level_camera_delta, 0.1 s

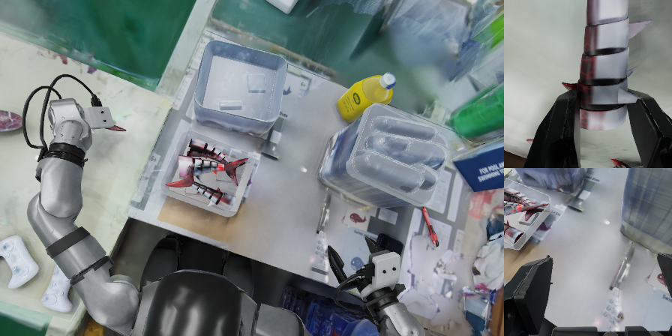R 309 631 -36, -20 59 78, 98 5 21, 80. L -311 799 229, -32 94 9, 29 19 -94, 34. Camera 843, 16 97 18, 99 -16 0

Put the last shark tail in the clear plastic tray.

R500500500500500500500 L525490503504523507466
